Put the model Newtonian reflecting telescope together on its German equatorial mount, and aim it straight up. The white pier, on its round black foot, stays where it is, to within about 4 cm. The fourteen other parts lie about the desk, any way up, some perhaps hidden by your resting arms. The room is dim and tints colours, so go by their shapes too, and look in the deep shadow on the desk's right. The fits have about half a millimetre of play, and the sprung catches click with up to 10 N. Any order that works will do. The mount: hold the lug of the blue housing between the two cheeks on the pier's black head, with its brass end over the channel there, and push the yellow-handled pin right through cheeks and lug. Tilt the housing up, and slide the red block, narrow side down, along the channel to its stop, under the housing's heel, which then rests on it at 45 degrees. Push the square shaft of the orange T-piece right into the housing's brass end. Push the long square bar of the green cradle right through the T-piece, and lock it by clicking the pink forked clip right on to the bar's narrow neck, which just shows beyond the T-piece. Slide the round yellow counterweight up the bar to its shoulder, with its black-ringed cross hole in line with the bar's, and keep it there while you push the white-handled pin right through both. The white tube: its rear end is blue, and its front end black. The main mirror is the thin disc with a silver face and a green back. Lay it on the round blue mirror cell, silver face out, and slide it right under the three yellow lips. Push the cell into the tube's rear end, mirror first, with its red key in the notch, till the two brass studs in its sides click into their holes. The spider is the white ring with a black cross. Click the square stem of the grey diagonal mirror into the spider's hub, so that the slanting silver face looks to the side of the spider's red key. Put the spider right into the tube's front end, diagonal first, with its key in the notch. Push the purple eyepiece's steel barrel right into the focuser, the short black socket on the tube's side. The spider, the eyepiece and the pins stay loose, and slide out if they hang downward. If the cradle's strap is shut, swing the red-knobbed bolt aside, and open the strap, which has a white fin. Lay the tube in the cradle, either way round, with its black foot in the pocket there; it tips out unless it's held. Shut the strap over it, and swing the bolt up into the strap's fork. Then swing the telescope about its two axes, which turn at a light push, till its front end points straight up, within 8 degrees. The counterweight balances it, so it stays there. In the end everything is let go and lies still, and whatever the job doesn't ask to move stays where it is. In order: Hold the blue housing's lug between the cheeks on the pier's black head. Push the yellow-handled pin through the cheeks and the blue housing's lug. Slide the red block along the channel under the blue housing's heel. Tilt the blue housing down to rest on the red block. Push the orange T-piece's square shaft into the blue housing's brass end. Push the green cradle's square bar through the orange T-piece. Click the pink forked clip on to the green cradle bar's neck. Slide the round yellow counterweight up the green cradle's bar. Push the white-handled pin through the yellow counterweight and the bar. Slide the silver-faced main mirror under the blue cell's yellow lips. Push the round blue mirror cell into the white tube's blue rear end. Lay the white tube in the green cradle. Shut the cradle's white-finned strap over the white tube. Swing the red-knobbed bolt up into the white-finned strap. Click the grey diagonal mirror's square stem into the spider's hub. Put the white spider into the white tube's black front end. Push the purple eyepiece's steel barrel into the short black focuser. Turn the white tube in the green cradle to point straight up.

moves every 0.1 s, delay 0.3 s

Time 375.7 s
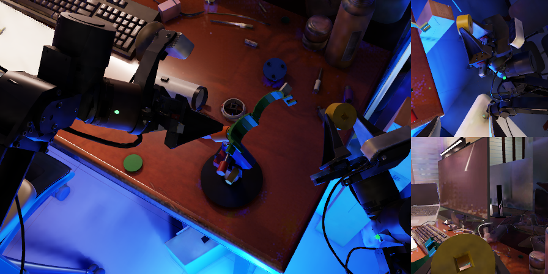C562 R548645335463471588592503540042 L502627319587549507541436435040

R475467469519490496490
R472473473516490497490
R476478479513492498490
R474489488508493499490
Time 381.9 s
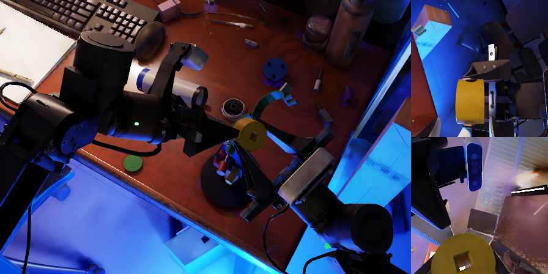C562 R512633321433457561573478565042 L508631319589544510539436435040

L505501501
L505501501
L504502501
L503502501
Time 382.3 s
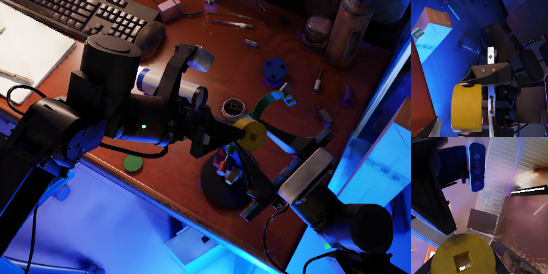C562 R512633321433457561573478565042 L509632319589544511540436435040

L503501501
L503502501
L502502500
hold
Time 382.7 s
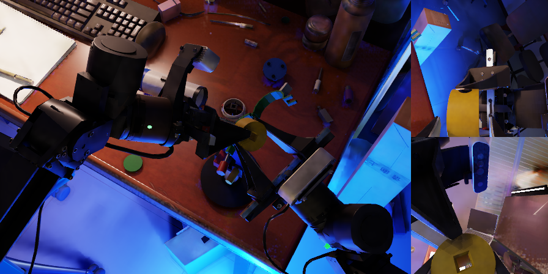C562 R512633321433457561573478565042 L511632320589544511540436434040

hold
hold
hold
L500499500500500500460
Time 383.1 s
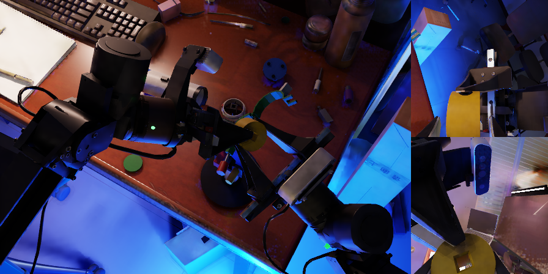C562 R512633321433457561573478565042 L512633320589544511540436435040

L500499500500500500460
L500499500500500500475
L500499500500501500476
L500499500500501500476
L500499499500500500476
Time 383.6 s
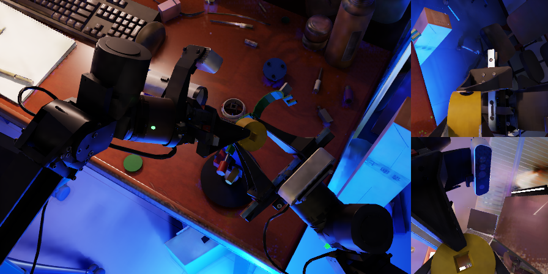C562 R512633321433457561573478565042 L512633320589544511540436435024

L500499499
hold
R500500500500500500516
R500501500500500500516
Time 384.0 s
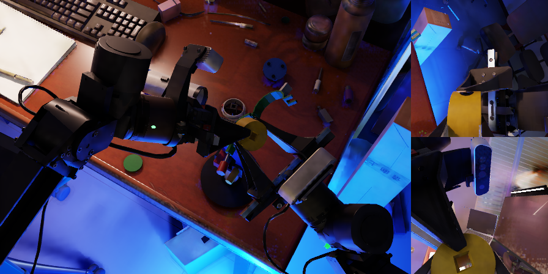C562 R512632321433457561573478565042 L512633320589544511540436434024

R500501500500500500514
R498508503497500498500 L501497499
R501513501496500498500 L501496499
R504516498496500497500 L501496499
R503515499496500497500 L501496499
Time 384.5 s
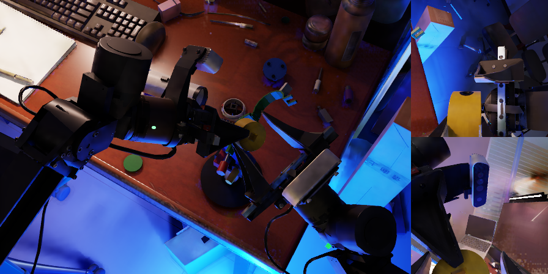C562 R513630320435453559574478564057 L511634320588546511542436435024

R502515500496500497500 L501496499
R502517500496499497500 L501496499
R502517499496499497500 L501496499
R502516498496499498500 L501497499
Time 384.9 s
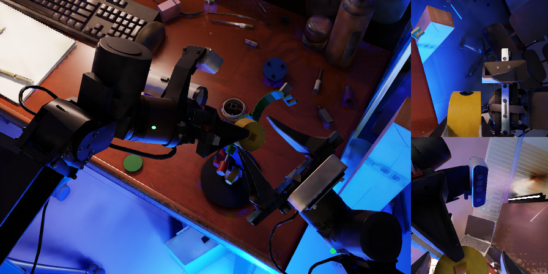C562 R515630318435453560574478563057 L511634320588546511542436435024

R503516499496500498500 L500498499
R503516499496500497500
R502515501496499497500
R499514502496499497500
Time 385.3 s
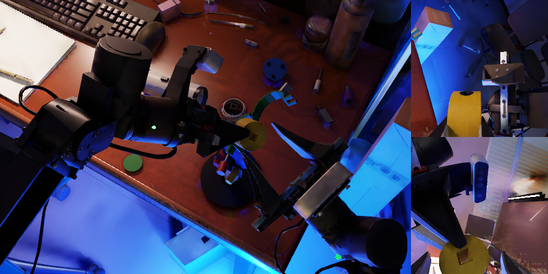C562 R516632316435453559574478563057 L512633320589545511540436435024

R497514503496499497500
R497513503496499498500
R497513503496499498500
R497513504495499497500
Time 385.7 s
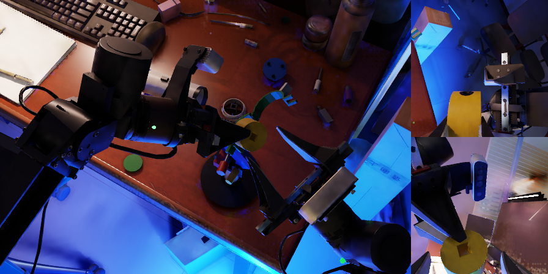C562 R518632316435453559574477563057 L512633320589545511540436435024

R497514504495499497500
R497514504495500497500
R497514504495500497500
R497514504495500497500
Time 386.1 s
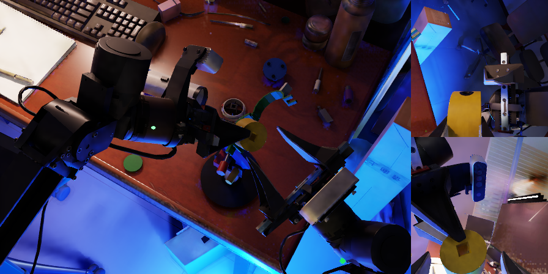C562 R518632316435452559574477563057 L512633320589544511540436435024

R497514504495500497500
R497514505495500497500
R497514505495500497500
R496515505495500497500
R506522500495501497500 L497501505
R516529496494501496500 L494502510500500499490
R521533503493505496500 L487505520501499498490
R520536512491507495500 L483507528501498497490
R521540519489509495500 L481509531501498497490
R513530514491506496500 L489507519
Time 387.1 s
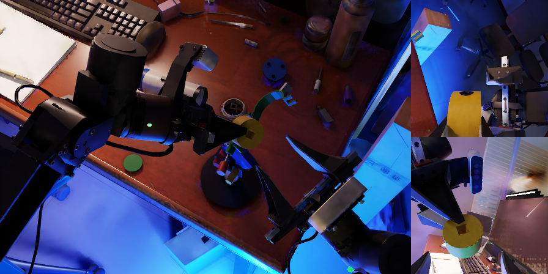C562 R523637314436454562576477561057 L509633323590543511539436434024

R513530514491506496500 L490509517501500498490
R517535517490508496500 L487512522501500498490
R521541521489510495500 L481516530501499498490
R513530514492507496500 L487512521
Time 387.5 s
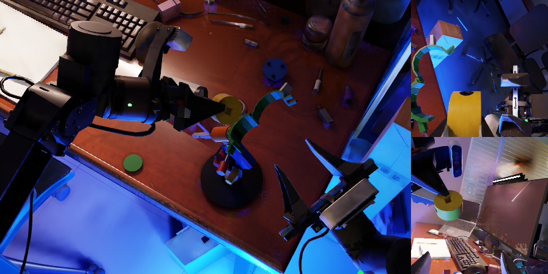C562 R530645318441460570581479555057 L504635332591540514538435434024

R513529514491507497500 L489514516500499500490
R516534519490508497500 L488517518500499500490
R521540523487510497500 L484524526500497500490
R513529514490506498500 L488519519
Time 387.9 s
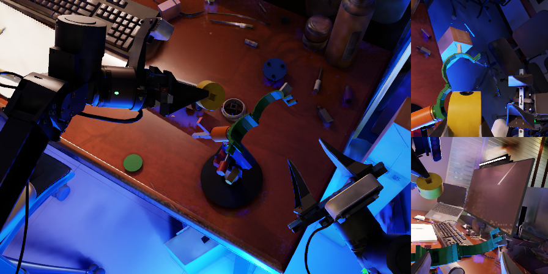C562 R536653323448467579585480548057 L498640341591538517539436434024

R511527514490506499500 L490518516499498501490
R512533519487507499500 L488520518500498501490
R515536524485509500500 L485528523499497502490
R510527516488505500500 L489521516498497502490
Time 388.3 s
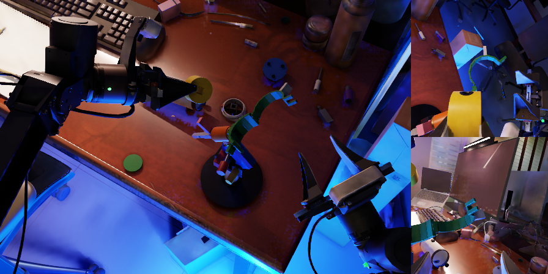C562 R542660329455474586589482541057 L493646348590539521542436436024

R508527515488505501500 L490520514498497502490
R509530519486506501500 L488524517499497503490
R511535523483508501500 L485533521498496504490
R508528514487505501500 L489525515497497503490
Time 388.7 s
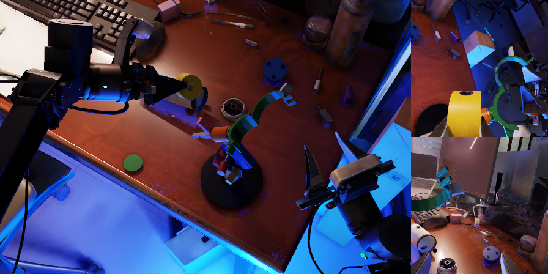C562 R547667336463483591593487535057 L489654355588540524545437437024

R507528514487505501500 L490524513497497503490
R507529518486506501500 L489527514496498504490
R509533522483508502500 L488535516495498505490
R506528513487505501500 L489526511495497504490
